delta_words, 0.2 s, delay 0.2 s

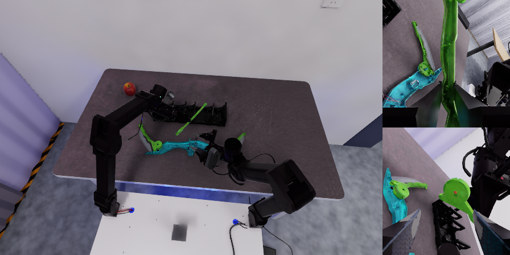R 19 765 453, -86 12 50, 22 -80 56, 61. L -13 751 558, 90 38 -21, 19 -77 -61, 15. Camera 941, 0 82 57, 100 0 0

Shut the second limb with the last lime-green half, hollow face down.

R left 12 up 11 away 5 tipaway 4 cw 6 tipleft 10 open 1 L right 5 up 8 near 4 tipnear 7 ccw 3 tipright 6 close 15
